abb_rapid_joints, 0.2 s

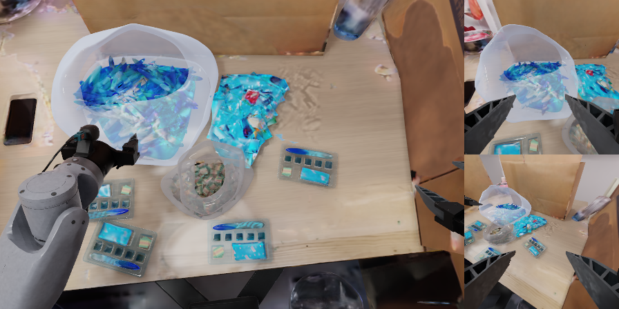R joints 13 57 -8 -129 53 31 50, 251 -394 330, 74 31 -59, 40 -92 2, 82. L joints 97 -56 -81 -127 -51 53 28, 451 187 201, 80 -14 -59, -17 -98 0, 83. Camera 94 -31 848, 41 -4 -91, -10 -99 0
T_ROB_R: MoveAbsJ [13.3,56.7,-8.2,-129.0,53.0,31.4,50.3], vmax, fine, tool0;
T_ROB_R: g_MoveTo 82.2;
T_ROB_L: MoveAbsJ [97.0,-55.9,-81.0,-127.3,-51.2,52.8,27.9], vmax, fine, tool0;
T_ROB_L: g_MoveTo 82.6;

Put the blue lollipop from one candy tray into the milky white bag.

T_ROB_L: MoveAbsJ [96.3,-55.8,-80.3,-127.5,-51.2,54.5,28.2], vmax, fine, tool0;
T_ROB_L: g_MoveTo 42.8;
